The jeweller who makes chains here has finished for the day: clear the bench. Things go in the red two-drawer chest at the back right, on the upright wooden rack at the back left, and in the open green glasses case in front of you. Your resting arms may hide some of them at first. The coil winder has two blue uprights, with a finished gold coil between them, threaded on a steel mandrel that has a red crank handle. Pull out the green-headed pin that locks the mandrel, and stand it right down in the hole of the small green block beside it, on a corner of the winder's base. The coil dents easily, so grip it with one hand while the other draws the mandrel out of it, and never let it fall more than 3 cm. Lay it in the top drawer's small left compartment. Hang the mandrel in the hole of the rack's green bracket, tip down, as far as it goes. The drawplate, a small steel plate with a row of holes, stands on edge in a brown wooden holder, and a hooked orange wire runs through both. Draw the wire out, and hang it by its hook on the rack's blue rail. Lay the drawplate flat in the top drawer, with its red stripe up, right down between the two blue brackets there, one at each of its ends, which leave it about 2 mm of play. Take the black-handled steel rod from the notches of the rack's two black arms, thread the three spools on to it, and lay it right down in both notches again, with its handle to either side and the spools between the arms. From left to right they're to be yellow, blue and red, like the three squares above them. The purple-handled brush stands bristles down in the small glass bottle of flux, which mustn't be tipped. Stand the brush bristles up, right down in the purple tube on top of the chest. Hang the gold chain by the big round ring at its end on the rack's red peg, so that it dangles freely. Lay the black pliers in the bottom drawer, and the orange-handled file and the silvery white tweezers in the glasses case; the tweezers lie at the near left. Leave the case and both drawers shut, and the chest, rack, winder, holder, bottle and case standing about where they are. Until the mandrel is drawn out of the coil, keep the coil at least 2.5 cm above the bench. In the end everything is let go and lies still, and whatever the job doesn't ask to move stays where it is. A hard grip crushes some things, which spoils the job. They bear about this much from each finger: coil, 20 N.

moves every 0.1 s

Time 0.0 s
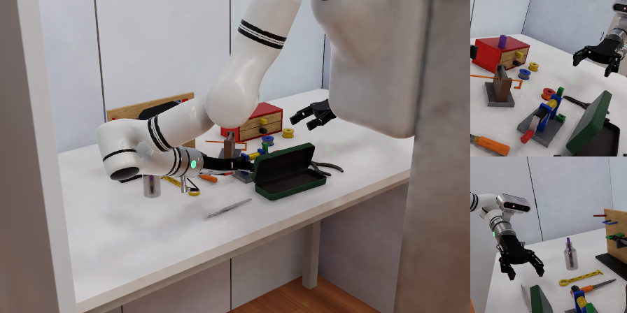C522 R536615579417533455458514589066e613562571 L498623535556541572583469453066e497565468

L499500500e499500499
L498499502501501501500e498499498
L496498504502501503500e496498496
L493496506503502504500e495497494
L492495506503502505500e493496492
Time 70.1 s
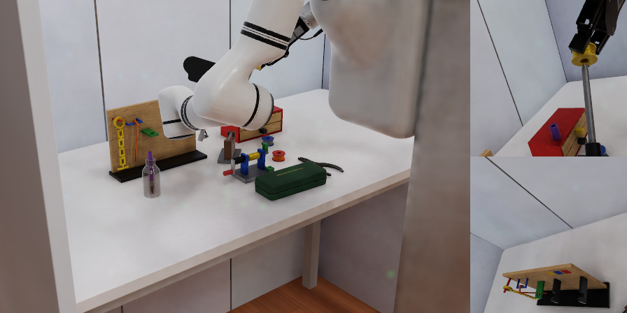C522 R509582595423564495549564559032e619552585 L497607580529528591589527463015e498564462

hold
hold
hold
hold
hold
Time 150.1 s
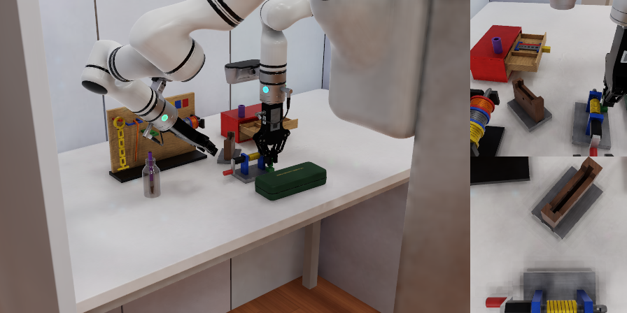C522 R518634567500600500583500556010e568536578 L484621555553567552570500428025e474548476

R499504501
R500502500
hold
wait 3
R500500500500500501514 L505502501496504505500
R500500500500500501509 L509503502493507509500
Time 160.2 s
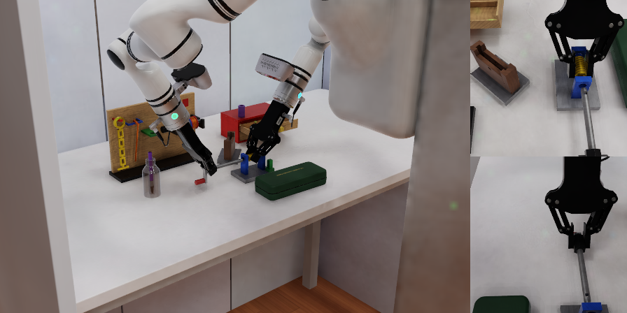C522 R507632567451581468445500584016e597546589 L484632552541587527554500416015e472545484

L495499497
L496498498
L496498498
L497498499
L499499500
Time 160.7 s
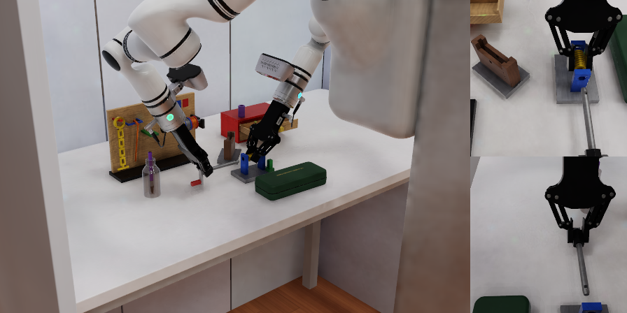C522 R507632567451581468445500584016e597545590 L482632551541587527554500416015e472545484

hold
L500498501
L500498501
L500498501
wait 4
R500489500 L498483501502502502490
R500477500 L496467503505504505490
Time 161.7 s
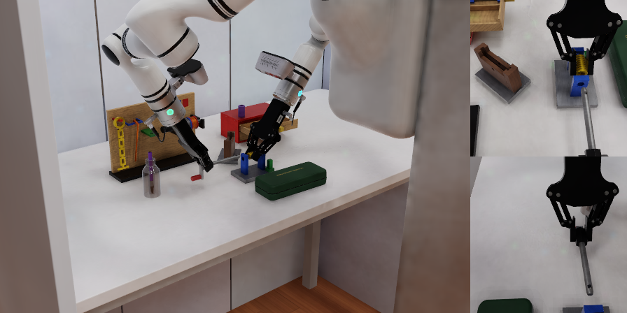C522 R507629566451581467446501584016e598544590 L482627552541587528553503415015e471544482

R500474507501504499500 L491472505508508509490
R501478514502508498500 L488486504510510511490
R501488521503512497500 L488491505511511512490
R501495526503516496500 L489490506511510512490
R501499527503518495500 L489490506511510513490
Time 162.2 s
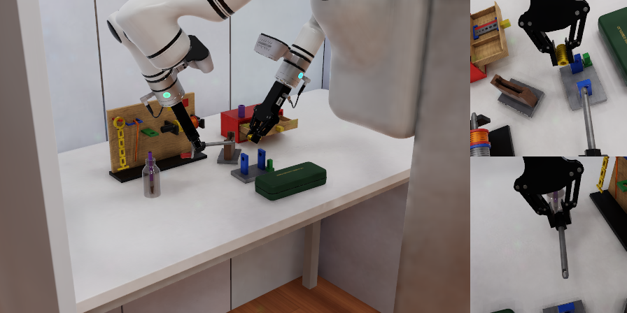C522 R507622574450584479466503594016e600539595 L478619555530587539533529410015e469543473

R500498526503518496500 L489490506511511513490
R500498525503517497500 L488491506510511513490
R501499525502517497500 L488490507510510513490
R501499525502518498500 L489489507510510514490
R499497525503518499500 L489490506509510514490
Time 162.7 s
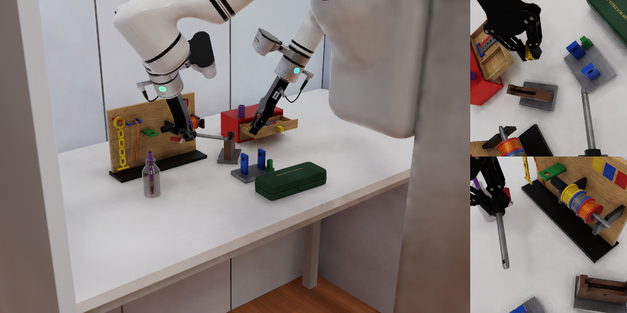C522 R508622586451587497497502600016e600538596 L473614559519585549508549413015e469543467

R499498523502518500500 L489490506509510514490
R500498523502519500500 L489490506508509515490
R501499522502519500500 L490490506508509515490
R500498522502518501500 L490490507507510516490
R500499523502518502500e497515489 L490491506506509516490
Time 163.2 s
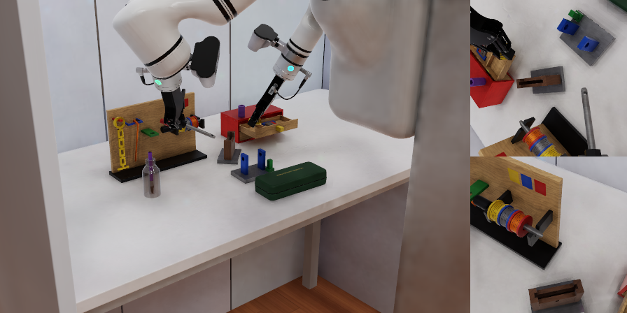C522 R509621599454587518535499594016e598541593 L467608563506579560475560424015e470543461

R500499523503519502500e496516487 L491490507507510516490
R501500521502519502500 L490490506506510517490
R500499521502518503500 L490490506506509517490
R501499523502519504500 L491489507505509517490
R501499523503519504500 L490490506505508517490
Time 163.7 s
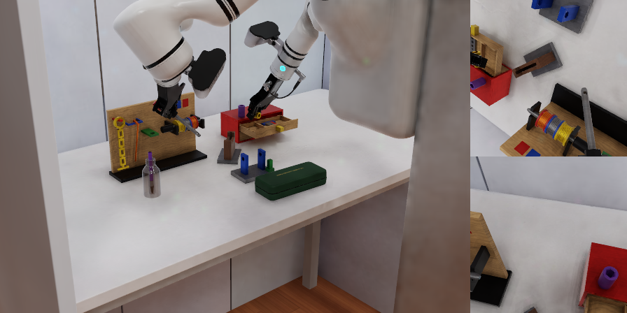C522 R509620611459583537566499576016e596547588 L462602567494572569446555437015e471543457

R501499523503518505500 L490489507505508518490
R500499522503518505500 L491490506504508518490
R500499513502511503500 L492490508503508518490
R499499502e495490508 L492489508503507518490
R498499499e496486512 L493489508503507518490
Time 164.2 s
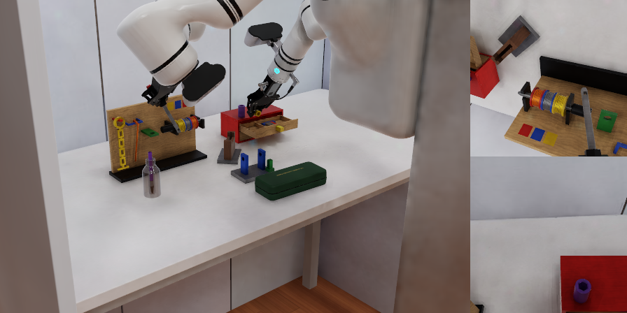C522 R510621617464580547580501561016e593548585 L457597570482564574424539448015e472544455

R499497503 L493489508503507518490
R499497503 L492489508502506519490
L493489508502506519490
Re497491507 L494489508502507519490
Re497489508 L494490507502506517490
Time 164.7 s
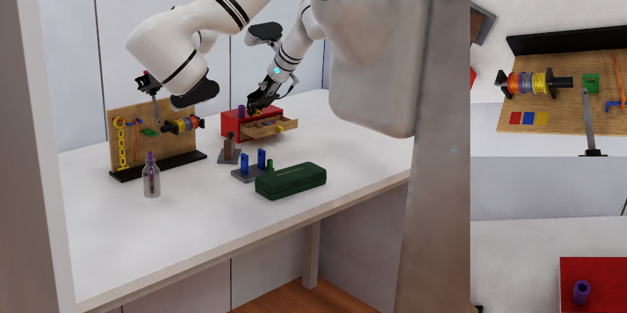C522 R510620617463580547579500561016e592545588 L451591574470552580409509460015e476548454

R499498502 L497494505501503511490e513513500
L500503502500502505490e515515501
L501507502
L500508501501500500490
Re497491506 L501505502
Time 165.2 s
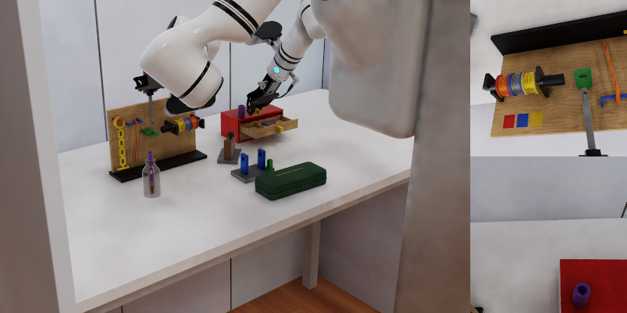C522 R510620618463580547579500561016e591544589 L450592575468549581408502462015e481552454

Re497490506 L501506501500500502490e513511501
R499499502 L501506501e515512501
L501506501501500500490
L502505501
L501502501
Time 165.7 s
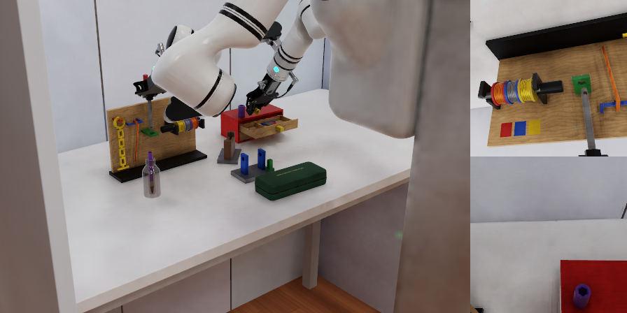C522 R510620618463580547579500561016e591542590 L450595575467548581407500462015e485555455

Le505504500
Le505504500
hold
hold
hold
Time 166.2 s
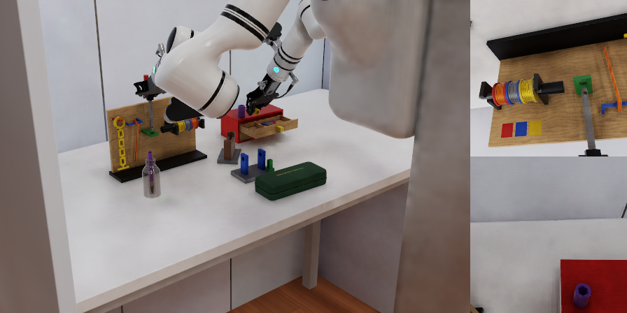C522 R510620618463580547579500561016e591542590 L450595575467548581407500462015e486556455

R501508500
R501514500
R501516498
R499509497
R499508498
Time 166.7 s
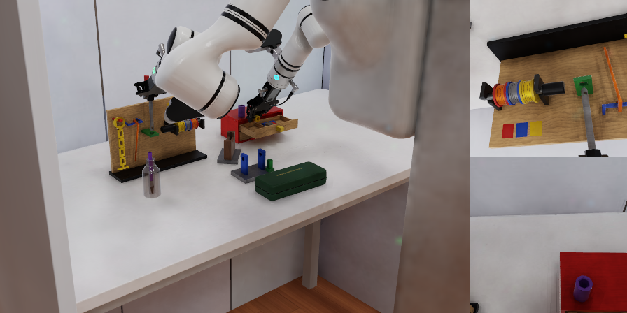C522 R510625618463580548579500561016e590544588 L451595575467548581407500463015e486556455

R500508499e497497501
R501509499e496496502
R499506500
R499506501
R499507499
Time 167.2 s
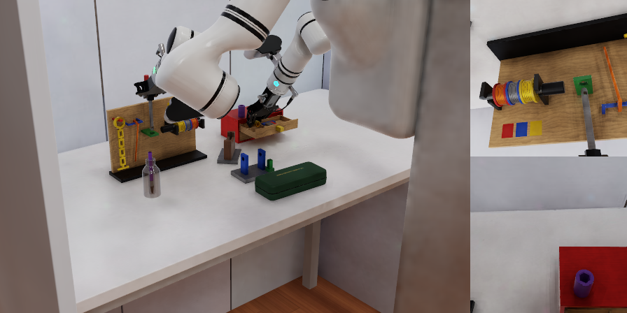C522 R510629618463580548579500561016e589543588 L450595575467548581407500463015e486556455

R499506498
R500504498
R500502499e498497502
Re498496502
hold
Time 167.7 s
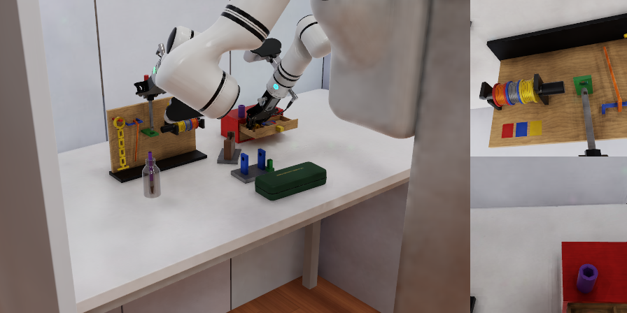C522 R510630618463580547579500561016e588543588 L450595575467548581407500463015e486556455

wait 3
L500501500
L500502500499500499490
L500503500
L500503501
L500503501e508506503
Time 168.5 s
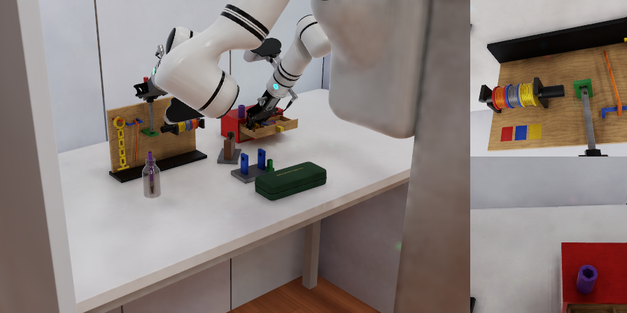C522 R510630618463580547579500561016e588543588 L450596575468549581407500463015e486557455

L501504501e510508503
L501506500
L501506500
L500514500
L501524500
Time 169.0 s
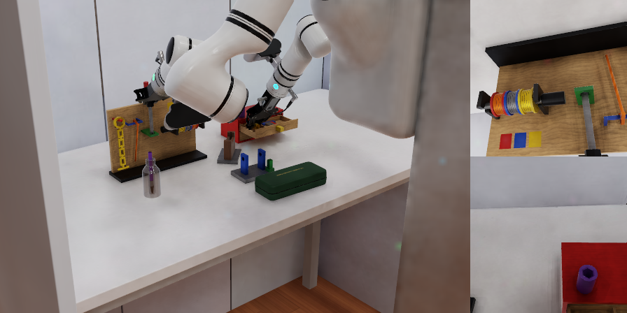C522 R510630618463580547579500561016e588543588 L450599576468548581407501462015e489559456

L501527499e515509504
L501521500e514509505
L501517500
L501510500
L501508500
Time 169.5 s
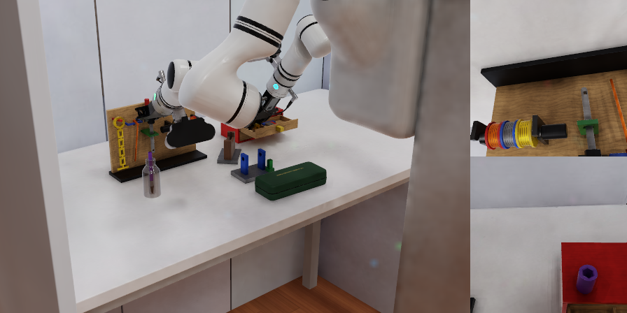C522 R510630618463580547579500561016e588543588 L450609575467549581407501462015e494562458

L501509500
L501510500
L501508501
L501507501e506504503
L501506501e506504503
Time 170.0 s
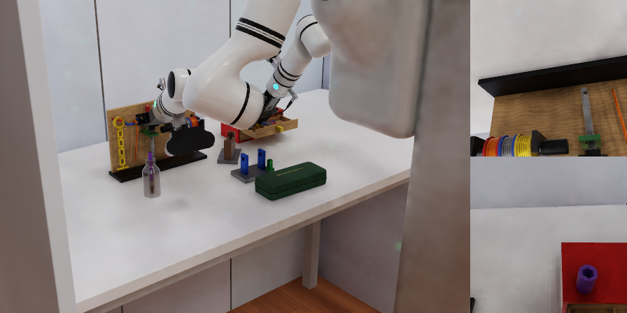C522 R510630618463580547579500561016e588543588 L450613576468549581407500463015e495562458

L502505500
L501506500
L501504500
L501502500
hold
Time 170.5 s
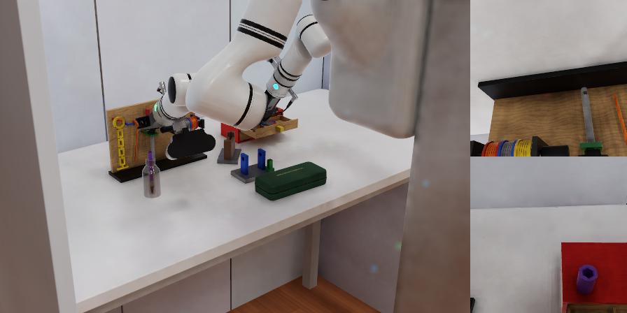C522 R510630618463580547579500561016e588543588 L450614575467549581407501462015e496563459

hold
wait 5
R500500500500500500514 L501500501500500500514
R500500500500500500508 L501500501500500500507
R500500500500500500505
hold
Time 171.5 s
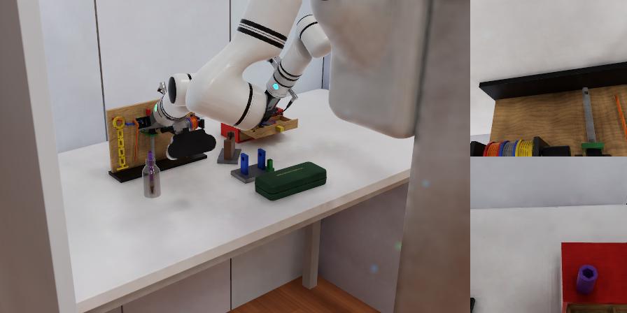C522 R510630618463580547579500561025e588543588 L450614575468549581407501463021e496563458

hold
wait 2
R503487497 L504493488
R505475494 L509486476
R512475490499500499500 L510490467501497493500
R520481487 L511497465502494487500
